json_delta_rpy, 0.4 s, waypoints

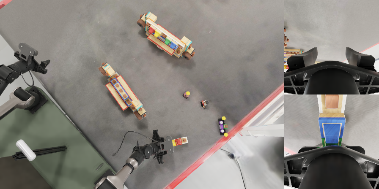R 359 -345 48, 44 -24 -86, 49 87 0, 31. L 195 355 214, 59 17 -79, -27 96 0, 72. Camera 304 -226 1498, 10 10 -99, 74 -68 0

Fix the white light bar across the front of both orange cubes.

{"right": {"position": {"x": 42.5, "y": 78.1, "z": 100.3}, "rotation": {"roll": -3.3, "pitch": -12.0, "yaw": 21.8}, "grip": 0.20}, "left": {"position": {"x": 0.0, "y": 0.3, "z": 0.0}, "grip": 0.85}}
